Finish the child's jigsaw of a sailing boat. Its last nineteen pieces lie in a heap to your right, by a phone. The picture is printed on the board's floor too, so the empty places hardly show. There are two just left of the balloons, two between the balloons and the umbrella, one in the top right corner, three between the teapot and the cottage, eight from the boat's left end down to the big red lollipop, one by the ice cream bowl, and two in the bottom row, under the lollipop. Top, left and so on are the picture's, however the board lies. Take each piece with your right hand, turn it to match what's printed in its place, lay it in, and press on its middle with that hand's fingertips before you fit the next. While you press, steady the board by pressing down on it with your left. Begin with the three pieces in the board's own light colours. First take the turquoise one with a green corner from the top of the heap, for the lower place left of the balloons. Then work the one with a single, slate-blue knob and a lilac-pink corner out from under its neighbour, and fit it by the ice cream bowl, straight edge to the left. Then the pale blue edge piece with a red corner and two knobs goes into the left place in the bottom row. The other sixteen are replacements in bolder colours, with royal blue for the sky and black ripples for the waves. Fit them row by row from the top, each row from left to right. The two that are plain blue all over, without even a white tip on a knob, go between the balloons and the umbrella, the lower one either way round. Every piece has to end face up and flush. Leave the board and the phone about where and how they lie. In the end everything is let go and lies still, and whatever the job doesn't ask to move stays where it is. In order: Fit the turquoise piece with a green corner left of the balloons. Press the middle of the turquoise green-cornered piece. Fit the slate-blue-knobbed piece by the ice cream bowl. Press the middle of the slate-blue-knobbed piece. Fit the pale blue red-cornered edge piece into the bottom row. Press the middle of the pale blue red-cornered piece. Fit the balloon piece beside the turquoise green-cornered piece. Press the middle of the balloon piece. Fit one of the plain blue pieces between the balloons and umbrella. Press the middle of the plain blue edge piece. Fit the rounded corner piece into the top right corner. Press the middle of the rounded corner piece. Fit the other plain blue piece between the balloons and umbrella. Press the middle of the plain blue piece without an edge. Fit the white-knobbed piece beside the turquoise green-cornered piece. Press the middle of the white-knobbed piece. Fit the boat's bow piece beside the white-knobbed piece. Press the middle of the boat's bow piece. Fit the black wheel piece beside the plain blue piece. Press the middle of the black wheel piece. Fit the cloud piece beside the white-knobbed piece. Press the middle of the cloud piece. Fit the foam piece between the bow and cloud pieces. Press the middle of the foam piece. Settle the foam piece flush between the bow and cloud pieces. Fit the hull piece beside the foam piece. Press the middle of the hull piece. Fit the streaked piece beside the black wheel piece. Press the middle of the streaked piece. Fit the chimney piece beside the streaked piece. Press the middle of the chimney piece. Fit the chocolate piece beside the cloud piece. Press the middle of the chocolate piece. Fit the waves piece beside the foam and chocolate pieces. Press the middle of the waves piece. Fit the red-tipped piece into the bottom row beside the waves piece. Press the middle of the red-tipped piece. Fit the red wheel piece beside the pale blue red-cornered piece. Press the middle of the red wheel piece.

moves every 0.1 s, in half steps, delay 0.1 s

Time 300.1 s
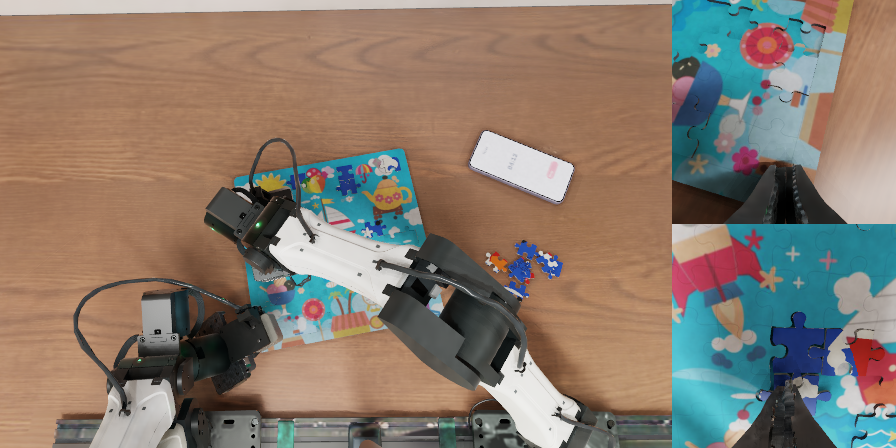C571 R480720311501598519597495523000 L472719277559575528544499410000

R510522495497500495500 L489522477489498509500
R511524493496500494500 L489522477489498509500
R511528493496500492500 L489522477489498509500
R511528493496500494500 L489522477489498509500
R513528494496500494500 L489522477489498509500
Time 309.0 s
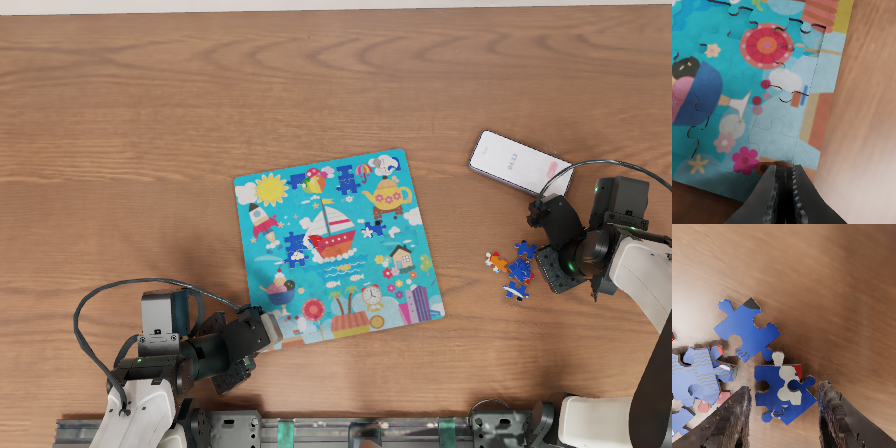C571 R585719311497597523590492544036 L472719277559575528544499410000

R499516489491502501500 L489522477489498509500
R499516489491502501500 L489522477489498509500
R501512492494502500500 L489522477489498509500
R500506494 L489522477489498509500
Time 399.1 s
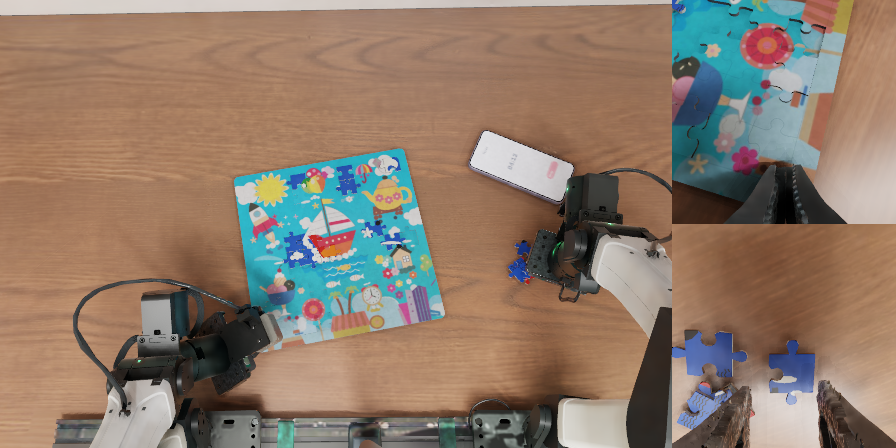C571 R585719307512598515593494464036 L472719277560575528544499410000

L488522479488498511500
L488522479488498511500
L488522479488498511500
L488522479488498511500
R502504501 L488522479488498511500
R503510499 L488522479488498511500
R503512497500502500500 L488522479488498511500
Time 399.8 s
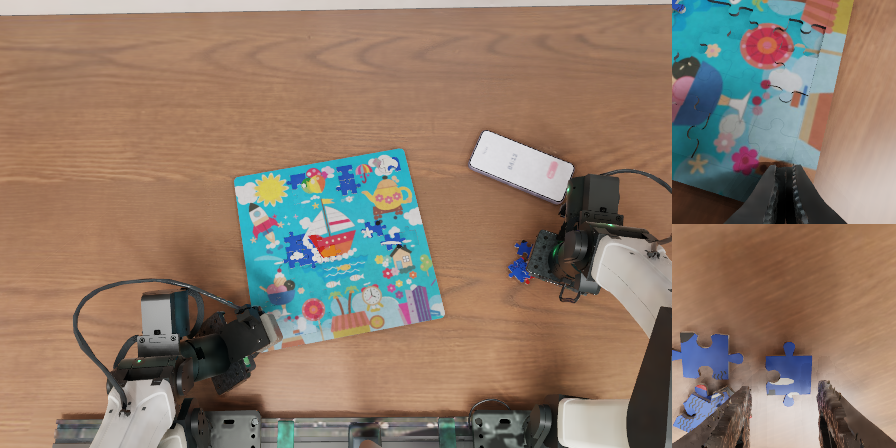C571 R585719307512598516593494463036 L472719277560575528544499410000

R501516496 L488522479488498511500
R501518498 L488522479488498511500
R499516496 L488522479488498511500
R498512493 L488522479488498511500
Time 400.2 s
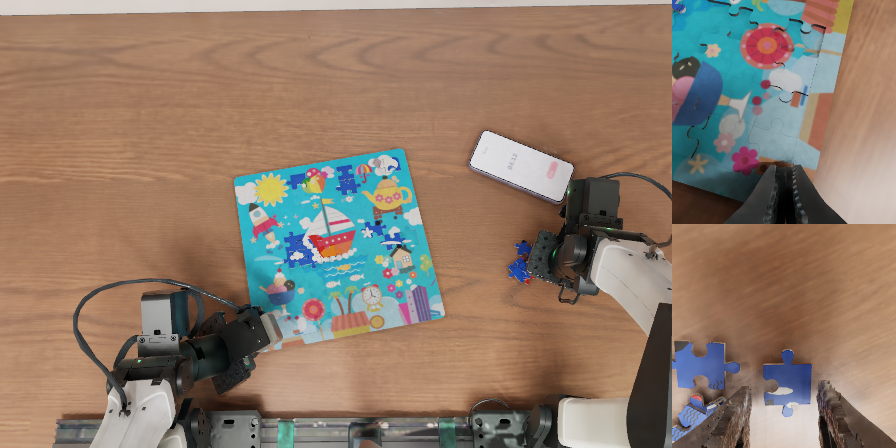C571 R586720308513598517593495463036 L472719277560575528544499410000

R499508496 L488522479488498511500
R499508496 L488522479488498511500
R499508496 L488522479488498511500
R499508496 L488522479488498511500
R499506496 L488522479488498511500
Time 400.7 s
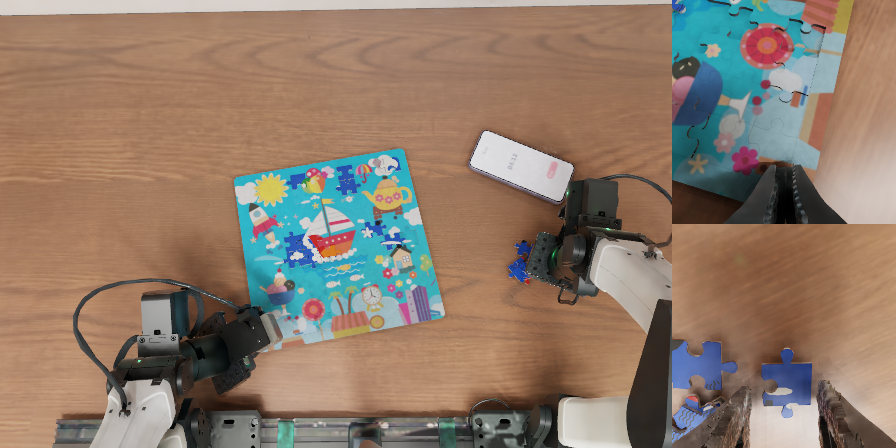C571 R586721307512598516593494462036 L472719277560575528544499410000

L488522479488498511500
L488522479488498511500
L488522479488498511500
L488522479488498511500
L488522479488498511500
L488522479491498509500
R500500500499500502486 L488522479488498511500
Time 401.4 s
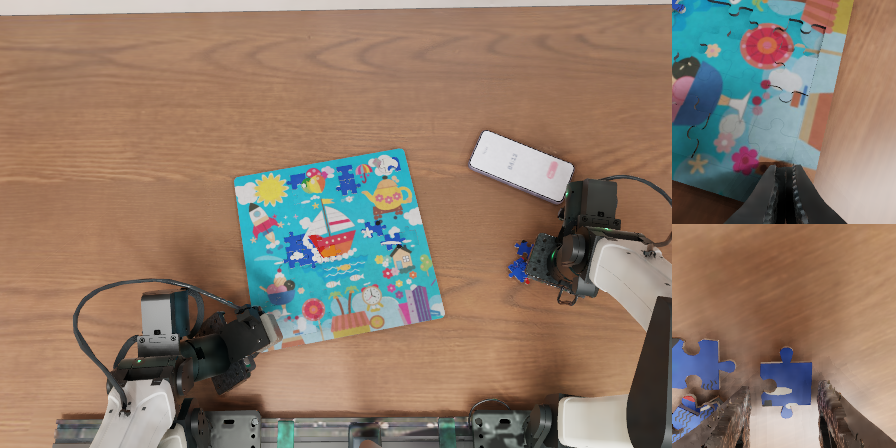C571 R586721307512598516593494462036 L472719277560575528544499410000

R500500500499500502486 L488522479488498511500
R500500500500500500493 L488522479488498511500
L488522479488498511500
L488522479488498511500
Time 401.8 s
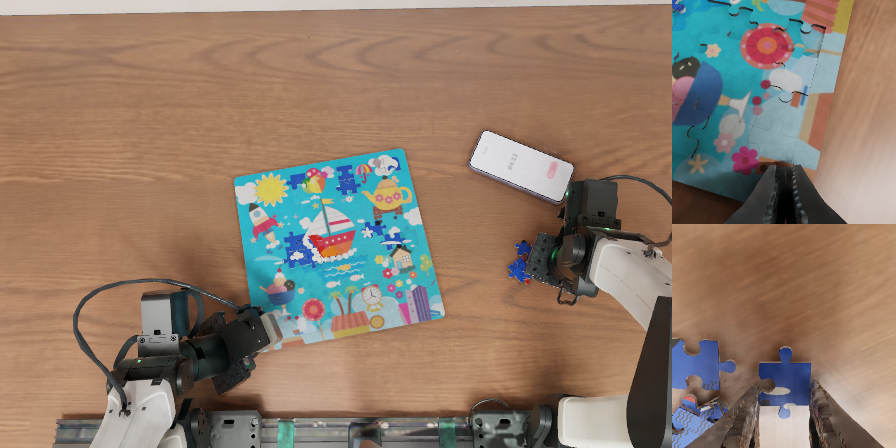C571 R586721307512598516592495462026 L472719277560575528544499410000

L488522479488498511500
R501492504504500499507 L488522479488498511500
R501482511509500499500 L488522479488498511500
R503470518513500498500 L488522479488498511500
R503456524520500498500 L488522479488498511500
R503460522518498497500 L488522479488498511500
R501470515513498498500 L488522479488498511500
R499482510509498499500 L488522479488498511500
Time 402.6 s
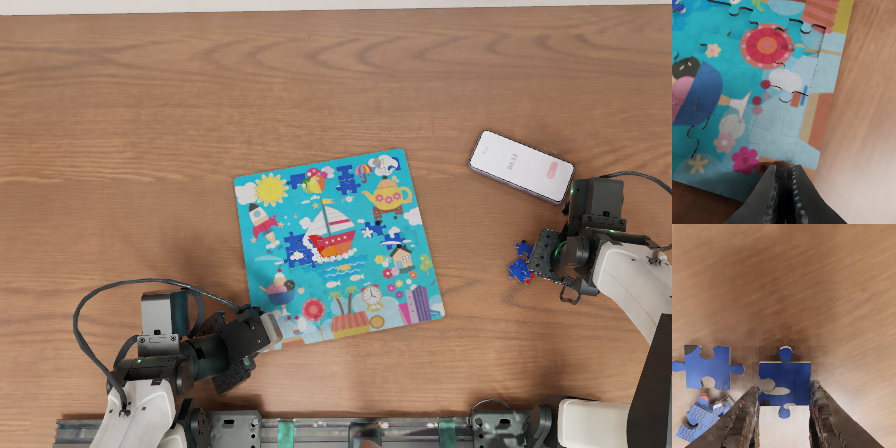C571 R586718309513597521592496462026 L472719277560575528544499410000

R499484508507498498500 L488522479488498511500
R499484508506498500500 L488522479488498511500
R499484508506498500500 L488522479488498511500
R499486508506498500500 L488522479488498511500
R498492506 L488522479488498511500
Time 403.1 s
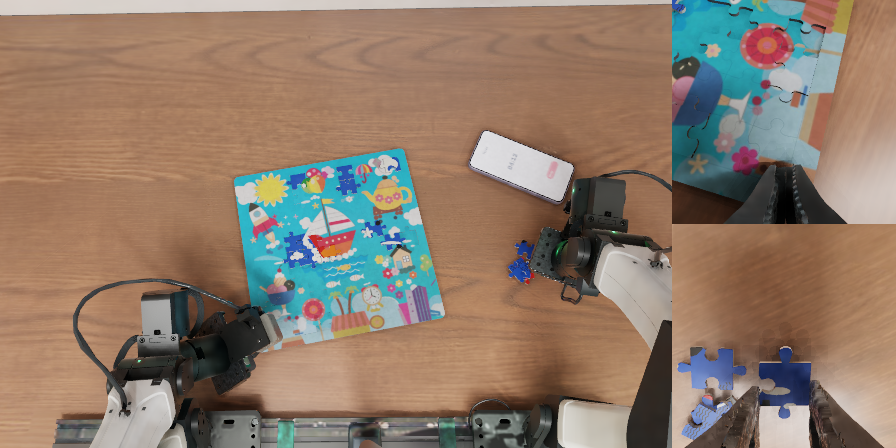C571 R586717309513596523592496462026 L472719277560575528544499410000

R499496504 L488522479488498511500
L488522479489498509500
L488522479488498511500
L488522479488498511500
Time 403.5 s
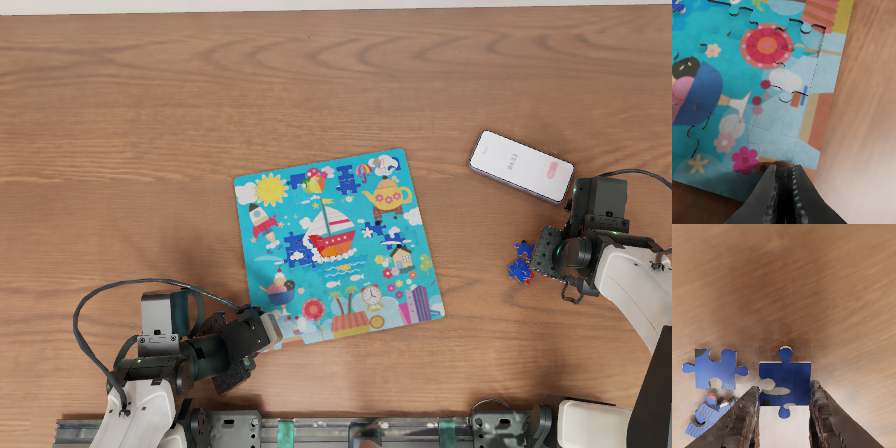C571 R586716310513596524592497462026 L472719277560575528544499410000

L488522479488498511500
R480488504500490500500 L488522479488498511500
R460476508497482501500 L488522479488498511500
R435470512497476501500 L488522479488498511500
R420466526500476500500 L488522479488498511500
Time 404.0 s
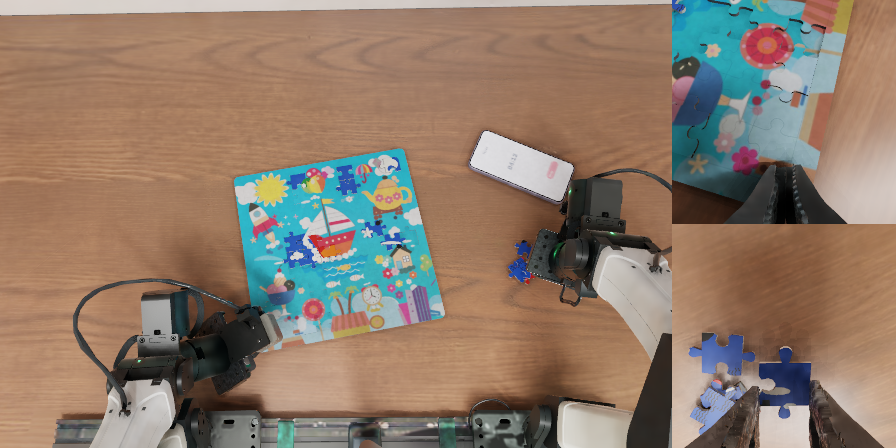C571 R583716308512597521594496467026 L472719277560575528544499410000

R417464536504478499500 L488522479488498511500
R417468534504484499500 L488522479488498511500
R416474531503486499500 L488522479488498511500
R419480528501488498500 L488522479488498511500
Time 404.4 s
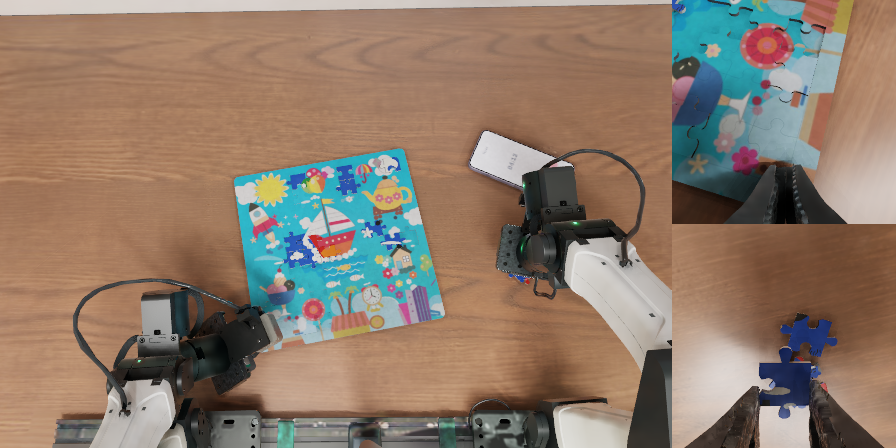C571 R569712311508597523598496483026 L472719277560575528544499410000

R420490526499488497500 L488522479488498511500
R418496523497488497500 L488522479488498511500
R418498523497488497500 L488522479488498511500
R417500523499488497500 L488522479488498511500
